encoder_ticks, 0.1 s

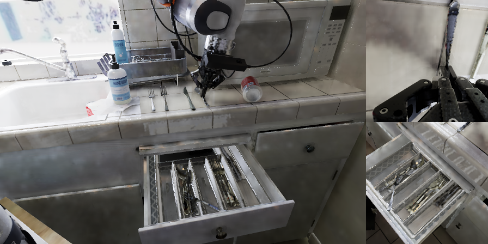R joints 3 34 -23 -86 30 110 -71, 670 -122 18, -1 27 -96, -64 74 21, 6. Camera 13 -414 311, 75 44 -50, 48 -87 -4
2080,2434,1782,1066,2387,3304,1239,6

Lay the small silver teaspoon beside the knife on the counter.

2079,2432,1783,1062,2391,3309,1235,21
